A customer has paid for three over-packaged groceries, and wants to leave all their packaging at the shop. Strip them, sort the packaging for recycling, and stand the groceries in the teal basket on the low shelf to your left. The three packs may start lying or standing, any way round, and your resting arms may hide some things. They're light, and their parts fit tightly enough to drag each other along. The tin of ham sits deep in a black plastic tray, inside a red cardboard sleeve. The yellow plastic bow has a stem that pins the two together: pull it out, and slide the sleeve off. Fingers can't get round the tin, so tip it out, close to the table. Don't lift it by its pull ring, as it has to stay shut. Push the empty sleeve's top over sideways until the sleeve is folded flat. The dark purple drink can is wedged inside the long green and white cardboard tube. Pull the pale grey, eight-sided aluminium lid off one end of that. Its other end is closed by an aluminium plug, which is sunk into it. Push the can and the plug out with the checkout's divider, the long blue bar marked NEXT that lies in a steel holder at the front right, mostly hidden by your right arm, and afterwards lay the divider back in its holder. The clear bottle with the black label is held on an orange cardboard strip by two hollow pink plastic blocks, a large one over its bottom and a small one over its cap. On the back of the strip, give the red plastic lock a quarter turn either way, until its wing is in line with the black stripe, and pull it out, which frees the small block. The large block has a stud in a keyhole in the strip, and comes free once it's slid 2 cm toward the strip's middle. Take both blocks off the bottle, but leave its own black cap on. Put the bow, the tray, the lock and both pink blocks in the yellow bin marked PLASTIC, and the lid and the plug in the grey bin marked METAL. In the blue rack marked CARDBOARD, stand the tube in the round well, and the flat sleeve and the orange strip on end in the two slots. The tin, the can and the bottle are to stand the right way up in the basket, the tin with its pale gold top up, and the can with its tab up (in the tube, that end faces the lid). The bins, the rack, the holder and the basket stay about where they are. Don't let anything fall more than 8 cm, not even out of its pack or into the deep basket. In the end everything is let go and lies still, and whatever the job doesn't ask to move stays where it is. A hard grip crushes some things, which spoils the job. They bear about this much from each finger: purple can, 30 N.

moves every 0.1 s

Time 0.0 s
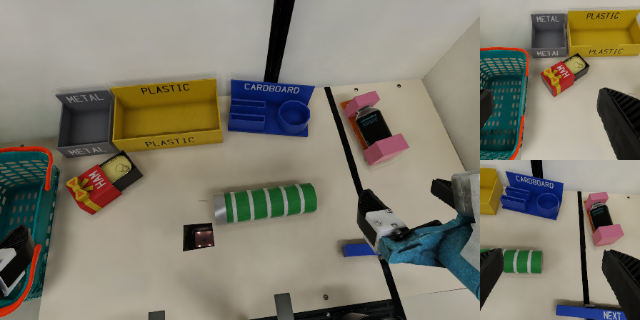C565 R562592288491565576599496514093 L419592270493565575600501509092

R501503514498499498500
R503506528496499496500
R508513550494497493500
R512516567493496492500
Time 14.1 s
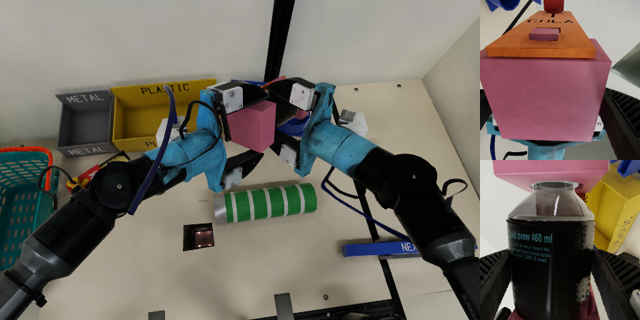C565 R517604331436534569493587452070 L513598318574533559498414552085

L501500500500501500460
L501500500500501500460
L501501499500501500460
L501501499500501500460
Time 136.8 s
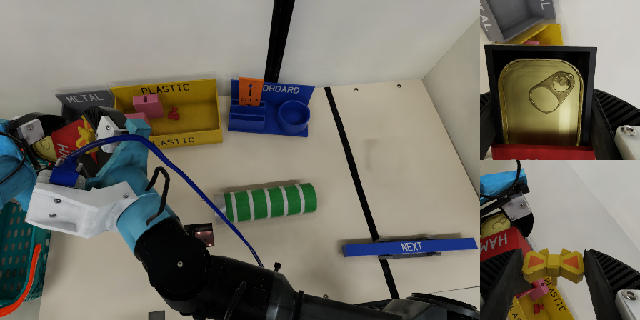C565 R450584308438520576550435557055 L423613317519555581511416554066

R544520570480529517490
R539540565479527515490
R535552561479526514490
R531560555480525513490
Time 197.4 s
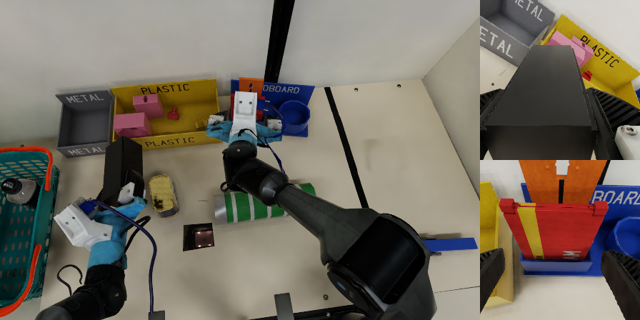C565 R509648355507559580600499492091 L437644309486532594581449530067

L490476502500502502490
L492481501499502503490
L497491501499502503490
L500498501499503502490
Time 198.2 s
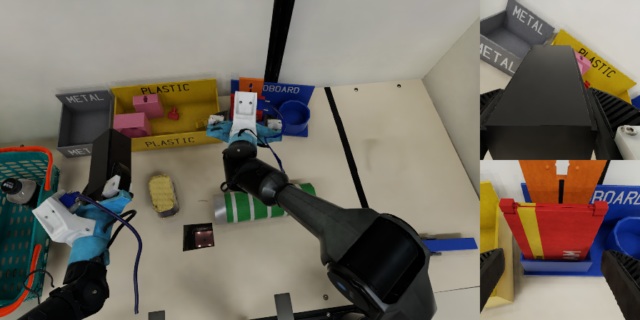C565 R509648355507559580600499492091 L434637310486533593581449530067

L504501501
L503501501
L503501501
L504501501500502502490
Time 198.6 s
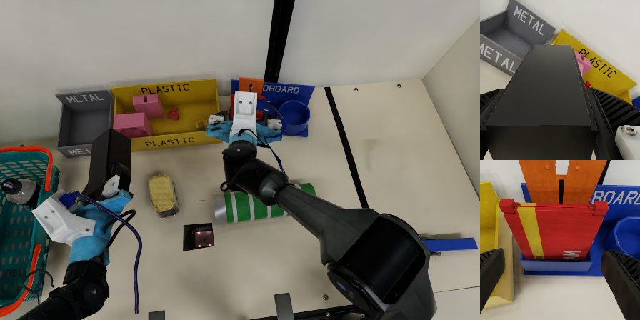C565 R509648355507559580600499492091 L433637310485533593581449530067

L504501501500502502490
L504501501500502502490
L504501501501503502490
L504501501501503502490
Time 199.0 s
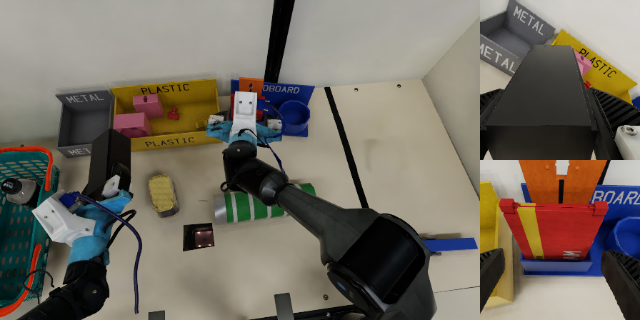C565 R509648355507559580600499492091 L434637310486533594581449530067

L504501501
L502502500
L501503500
L501503500
L501502500
L501503500
L501503500
L501502500
L501503500
L501503500
L501503500
R496499496 L507492509501503502490
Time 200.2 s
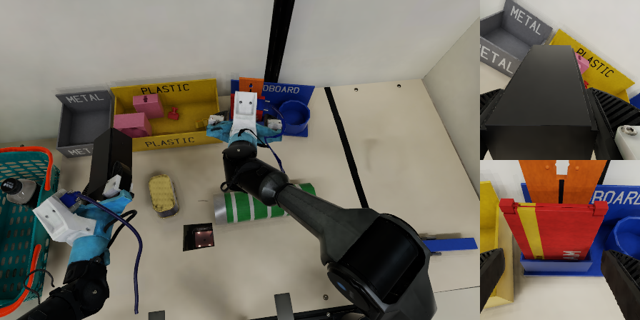C565 R509648355507559580600499492091 L434637310487532594581449529067

R492498492500499500500 L513482518502505502490
R483496485500497501500 L523465533503508504490
R477495480500496502500 L529453544503511506490
R471498473500496501500 L532452551500515510490
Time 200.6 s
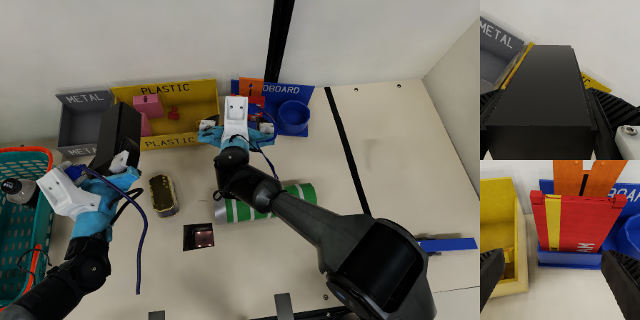C565 R502646350503559581600499496091 L441623322494527596585450519067

R469502468499495500500 L532457554498518512490
R469510462497495499500 L534471552494522514490
R470516459496495498500 L537481550492525516490
R471517459496495498495 L540492544492529517490
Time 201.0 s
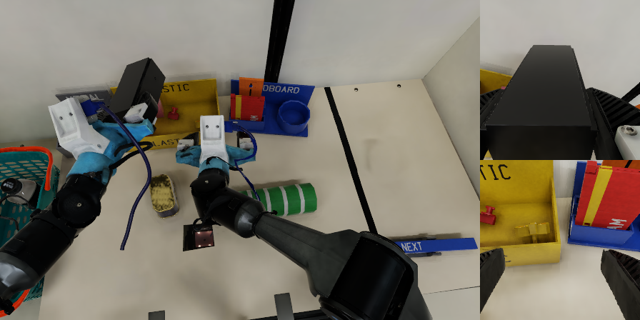C565 R490647338498560580600499504090 L452611340512531594593463500067

R471517460497495498495 L541499538492531517490
R470515462497495499495 L540507531493534517490
R469512464498495500500 L539512525494536518490
R467506465499494502500 L534515520497538518490
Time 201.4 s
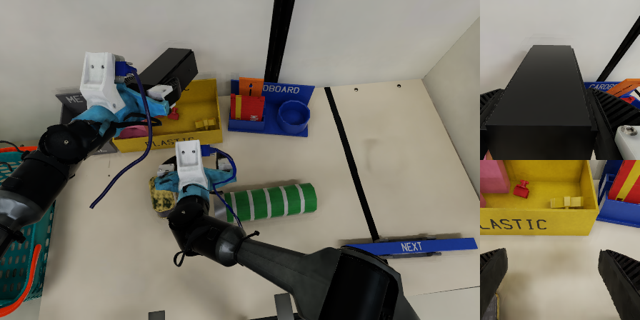C565 R479650326492562578599498512085 L464611353539541582592480467067

R464500466500494504500 L529516517499538516490
R463498466500494504500 L518518513503539517490
R463499465500494504500 L509520511506539516490
R468507465500494502500 L496525508508537515490
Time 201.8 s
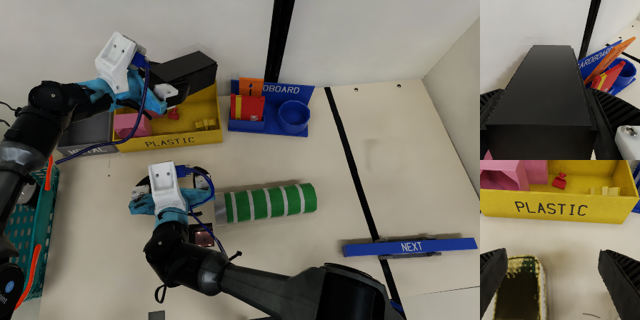C565 R467649315484561578598502519085 L468616359559548565576496435067

R471514465499495500500 L486529505510535514490
R480519474499496498500 L484536502508528510490
R487521483499497497500 L487540500506521506490
R495515492 L495542497503513501490
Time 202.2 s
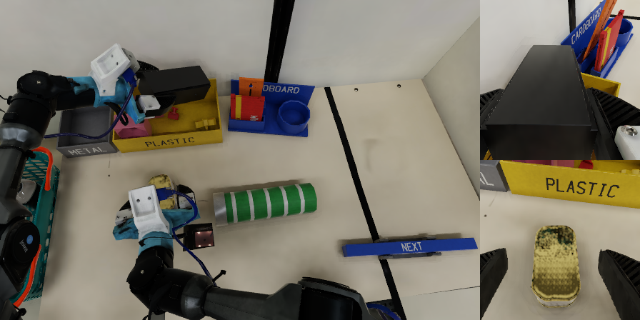C565 R458654305479562576596500527085 L461629363570551550550514415067

R500509499 L503542495501508499490
R501504501 L506548495498505498490
R501503501 L506558495495503498490
R501503501 L504560495494502499490
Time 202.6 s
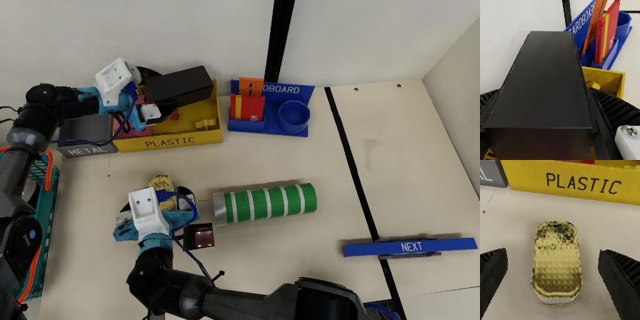C565 R458655304479562576596500527085 L461636363573547549546519413067

R501503501 L503560494493501499490
R500502501 L503548493493501500490
L504536492493501500490
L504527492493501500490
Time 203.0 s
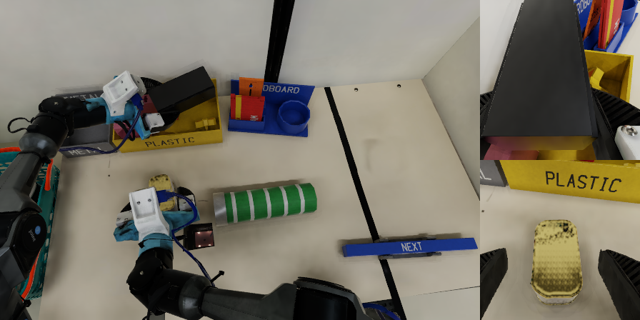C565 R458656304479562576596500526085 L460644363573547550547518414067

L505523492494502499490
L505521492494502499490
L505521492494502499490
L505521492494502499490
L505521492494502499490
L505520492494502499490
L505520492494502499490
L505521492494502499490
L505521492494502499490
L505521492494502499490
L505521492494502499490
L505520492494502499490
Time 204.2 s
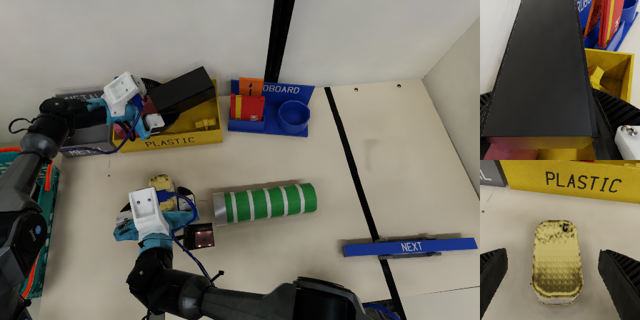C565 R458656304479562576597500526085 L460644364573547550547518414067

L505519492494502499490
L504517492494502500490
L504512493496502500490
L504506494497502500490
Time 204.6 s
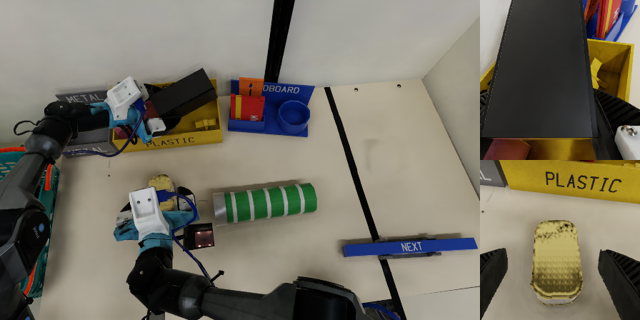C565 R458656304479562576597500526085 L461649363573549548547515413066

L504503495
L504501495
L504499496
L504499496
L503499496
L503499496
L503499496
L497497494499501504490
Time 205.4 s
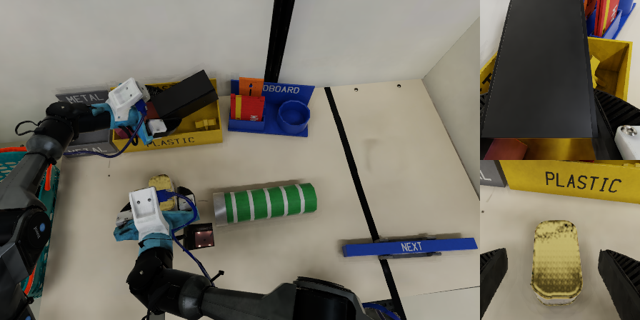C565 R458656304479562576597500526085 L461650362573550547546515413066

L491496492498502510490
L488499492498503515490
L487496495499503518490
L491492498501504521490
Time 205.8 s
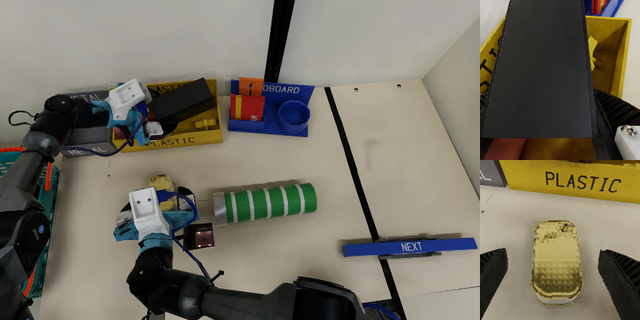C565 R458656304479562576597500526085 L458652360565562543541519411066

L494490500502505522490
L496488501502505522490
L496486501503505521490
L496487500502504520490
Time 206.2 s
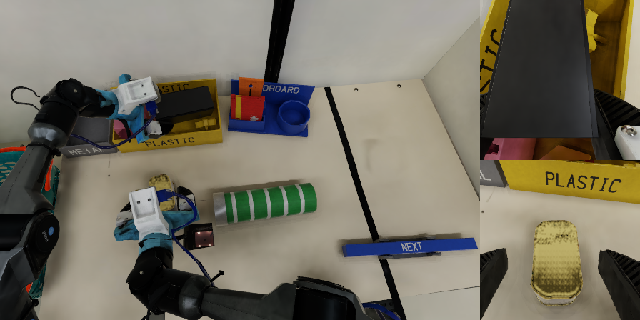C565 R458656304479562576597500526085 L456652361552575540530528409066

L496488500502503519490
L497491500502503519490
L497493499501503519490
L498493499501502517490
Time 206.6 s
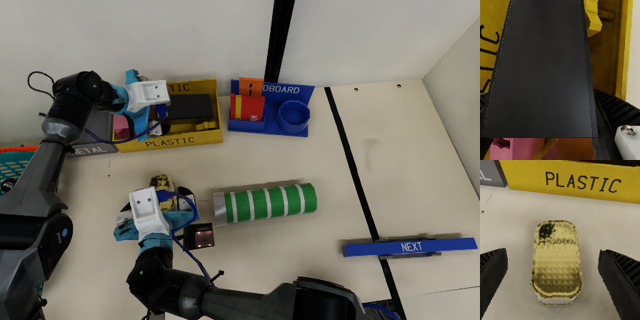C565 R458656304479562576597500526085 L455652361533586538517535408066

L498493499501502514490
L498492499501501508490
L497494499500500504490
L496496499
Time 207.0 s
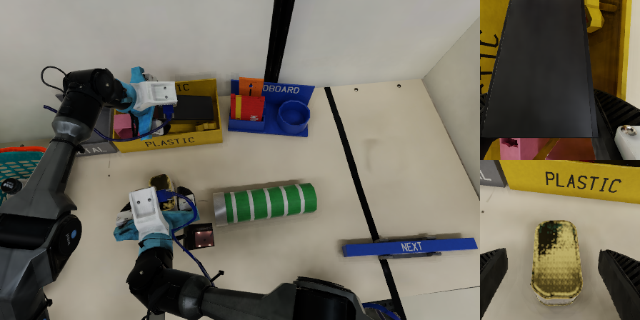C565 R458656304479562576597500526085 L456651361527588539513537408066

L496496499
L496496499
L496496499
L496496499
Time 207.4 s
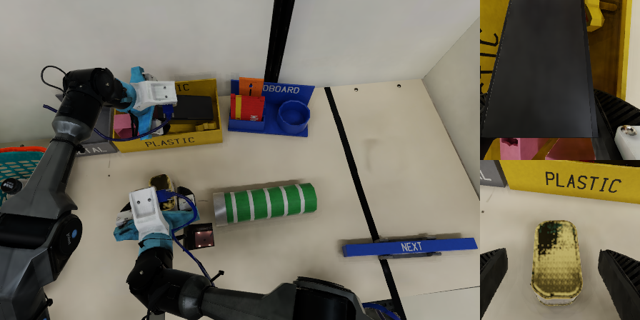C565 R458656304479562576597500526085 L455650361526589538513536408066

L497496499
L498497499
L499497499
L499498500
L499498500
L499498500
L499497500
L499497500
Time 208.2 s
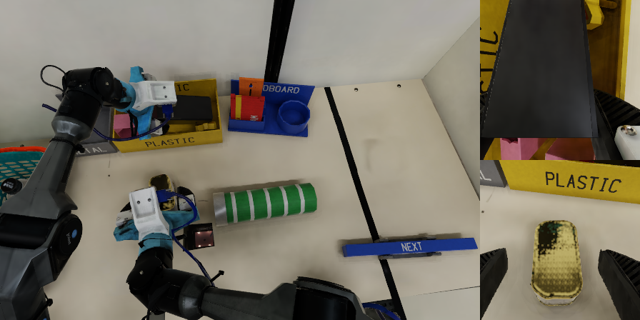C565 R458656304479562576597500526085 L455650360525589538512536408066

L500498500
L500498500
L501498500
L500498500
L500498500
hold
hold
L500498500
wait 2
L501498500501500500516
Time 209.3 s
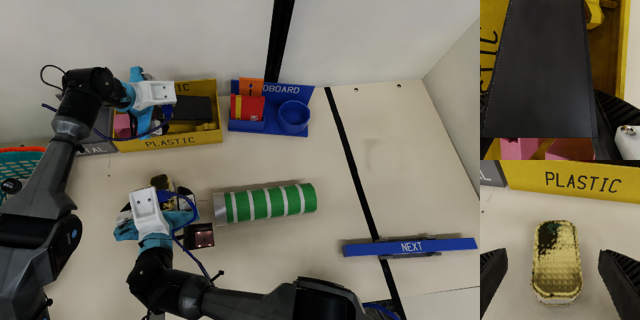C565 R458656304479562576597500526085 L455650360525589538512536407067

L501498500501500500516
L501498501501500500513
hold
hold
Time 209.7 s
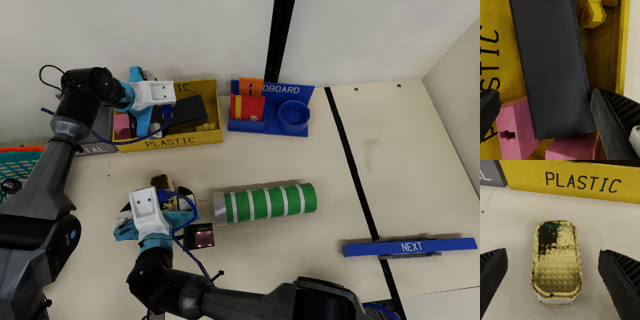C565 R458656304479562576597500526085 L455650360525589538512536408081

hold
hold
R501500500 L499495500503500499500
R502500500 L498489499505499499500
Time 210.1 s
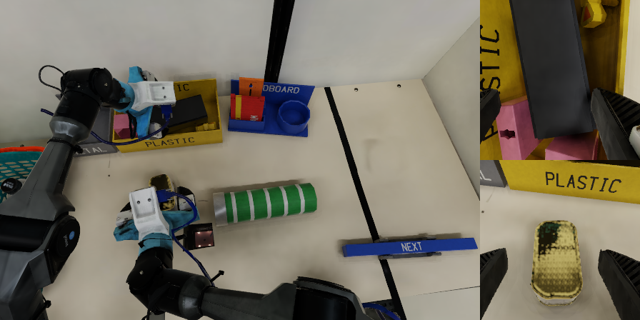C565 R458655304479562576597500526085 L454649360525589539512537408081

L497483497509498499500
L497477497513497497500
L496472498516497497500
L497469499517497496500
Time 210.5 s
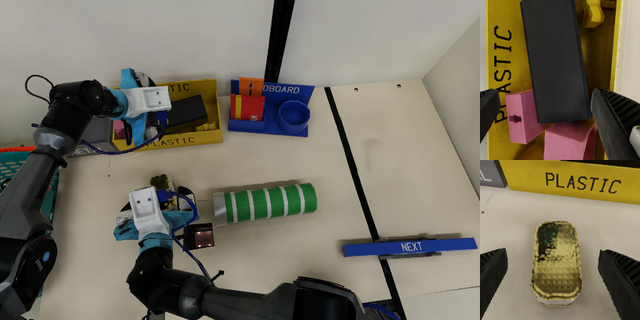C565 R458655305479562576597500526085 L453645357525584548514545412081

L497471500516497496500
L497474501514497497500
R501490499501500501500 L498482502510497498500
R501479497502500502500 L499488503506498498500
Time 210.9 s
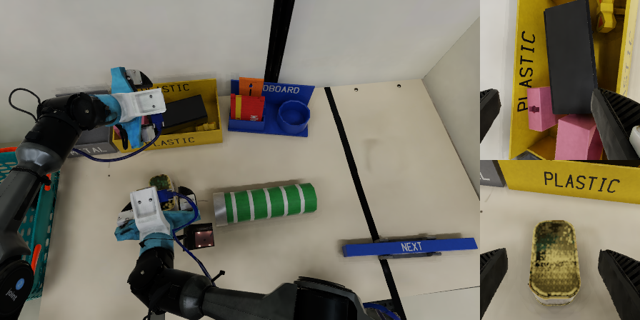C565 R459655305479562576597500526085 L452638356525576560517558420081

R504482489500499502500 L500492503504499498500
R507491481497498500500 L500495502502499498500
R507500477496497499500 L501495502
R506505478495497498500 L501495503
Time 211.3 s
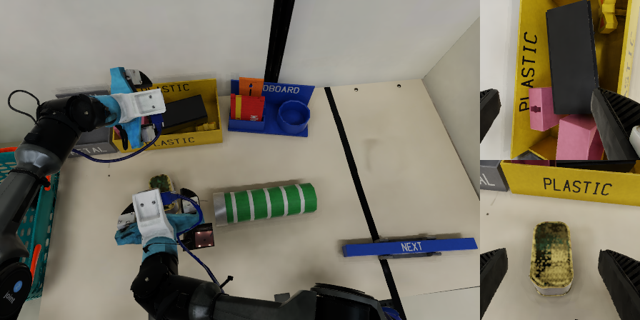C565 R461651301478562575596502527085 L452637356525575561518558421081

R504504482496497498500 L500495503
R502505486497498499500 L500495503
R500507488497498499500 L500495503
R499508488497498499500 L500495503
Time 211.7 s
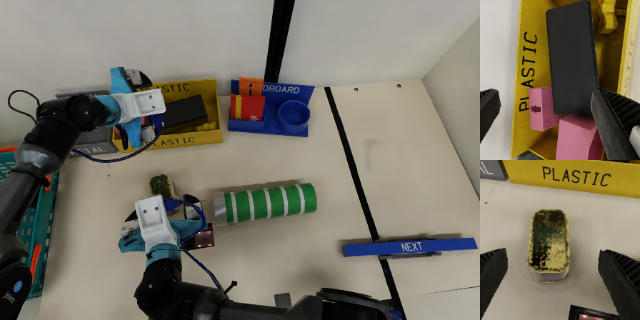C565 R463652298479564573596501528085 L452637356525575561518558421081

R499509488496498499500 L501495503
R498509488496498499500 L500495503
R498509489497497499500 L500496502
R497506491497497500500 L500496502
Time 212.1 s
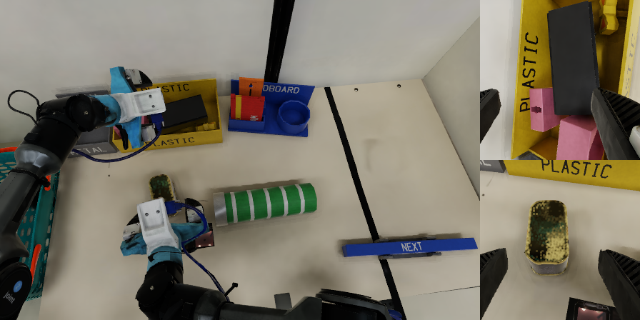C565 R464654297479566572596500528085 L452637356525575561518558421081

R496505492498497500500 L500496502
R496502493 L500496502
R496501494 L500496502
R496501494 L500496502
R496501494 L500496501
R496501494 L500497501
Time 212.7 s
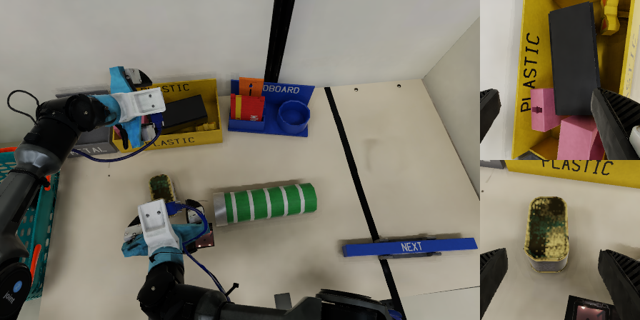C565 R464655296479567572596500528085 L452637357526575562519559421081

R495501494 L500497501
R495500494
R495500494
R495500494
R495500494
R495501494
R496500495
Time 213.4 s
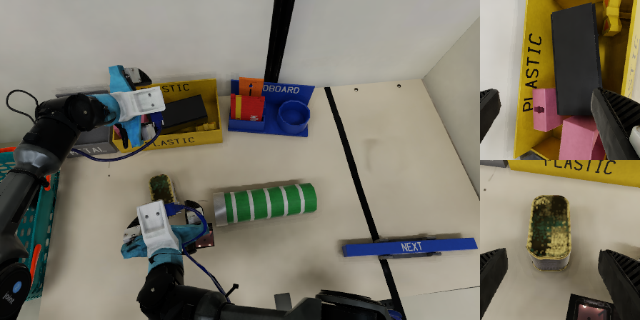C565 R463655295478567571596500529085 L452636357526574562519559422081

R497500496
R499500498
R499500498
R499500498
R499501498
R499501498
R499501498
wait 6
R496507507
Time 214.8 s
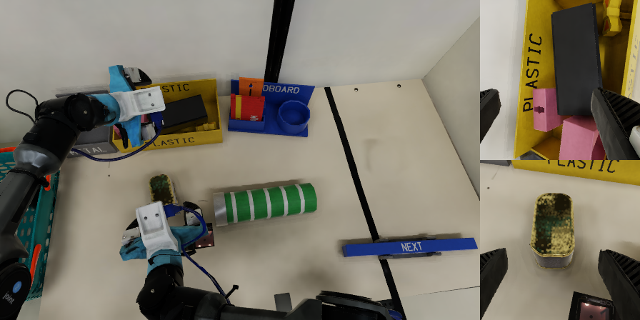C565 R463655295477567570595501530085 L452636357526574562519559422081

R492514514
R489520520
R489523527
R490521528
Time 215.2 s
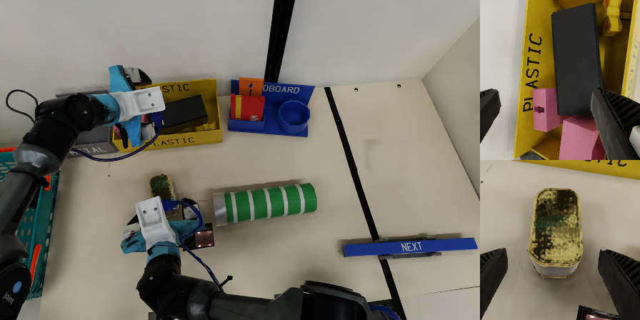C565 R460662299477568569595500531085 L452636357526574562519559422081

R490518526
R492510518
R494504511
R496500507501500502460
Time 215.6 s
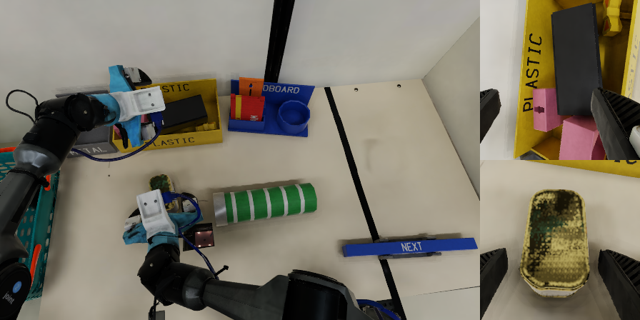C565 R459666303477568569595500531078 L452636357526574562519559422081

R497499506501500502460
R498499506501500501460
R499499505501501501460
R499500505501501501460
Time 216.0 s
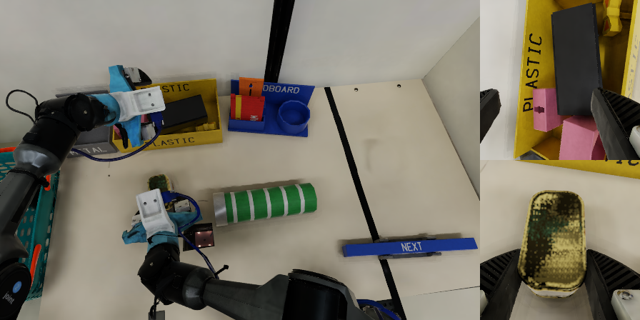C565 R458666304476568569595501532051 L452636357526574562519559422081

R499499505501501501460
R499499505501501501460
R500490505
R500480505
R500469506
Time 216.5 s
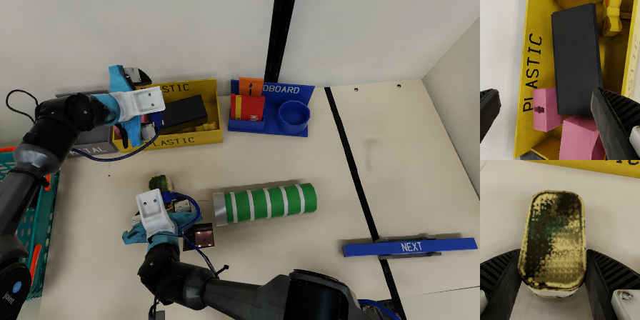C565 R458665303477569569595500532051 L452636357526574562519559422081

R500459507
R500457508502501502490
R501461509503502502490
R501472509503502501490
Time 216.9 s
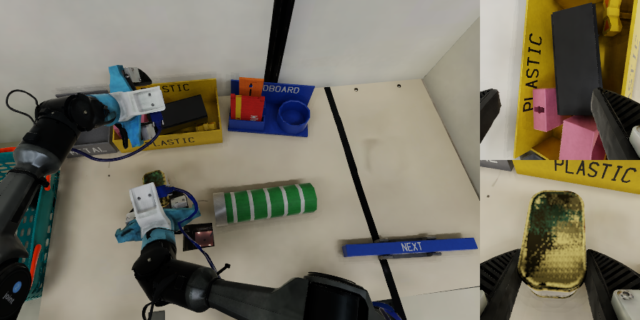C565 R458657303476569568594501533051 L452636357526574562519559422081

R501481509503502501490
R501485508502502501490
R500486508502502502490
R500486508502502502490
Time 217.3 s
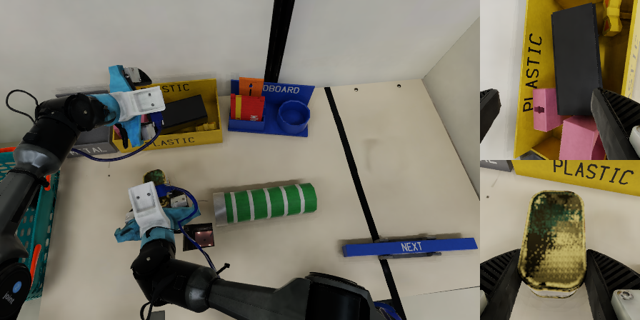C565 R458656303476570568594500533051 L452636357526574562519559422081

R500485508503502502490
R500485508503502502490
R500485508503502502490
R500485508503502502490
R500485508503502502490
R499485508503502503490
R499487507502502502490
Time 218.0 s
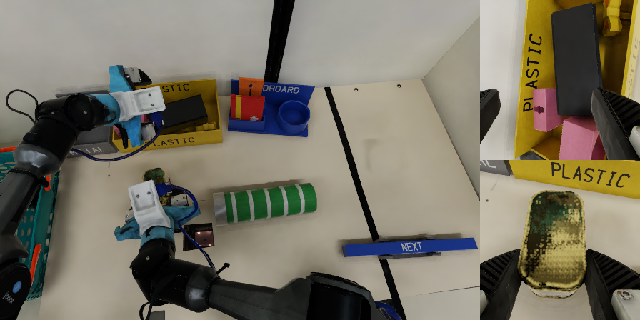C565 R458655304477569569595500532052 L452636357526574562519559422081

R499490506
R500493505
R500495504
R500496503
R500496503
R500497503
R500496503
R500496503
R500497502
R500497502
R500497502
R500497502
R500496502
R508492505498503503490 L501496495498496495500
